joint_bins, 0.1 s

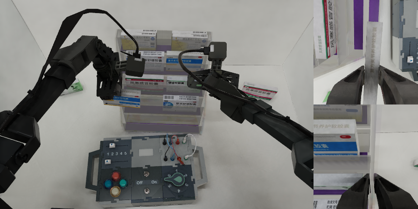R joints 23 10 20 -48 25 62, 486 -148 227, 70 -1 -71, -1 -100 1, 4. L joints -16 13 -1 -10 74 78, 411 144 246, 2 -18 -98, -100 4 -3, 17. Camera 14 7 862, 49 2 -87, 3 -100 0

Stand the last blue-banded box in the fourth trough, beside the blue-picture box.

128 128 128 128 128 128 0 125 128 128 128 125 126 44
